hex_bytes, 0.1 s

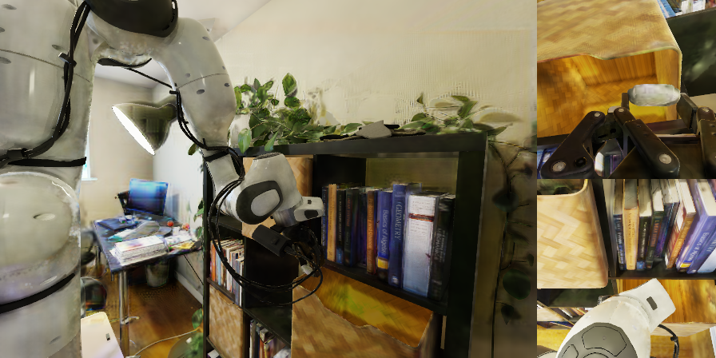R 124 291 589, 37 90 22, -51 0 86, 55. Camera 653, 0 7 100, 100 -2 0

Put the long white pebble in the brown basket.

7EF7AF8248117F0817D30
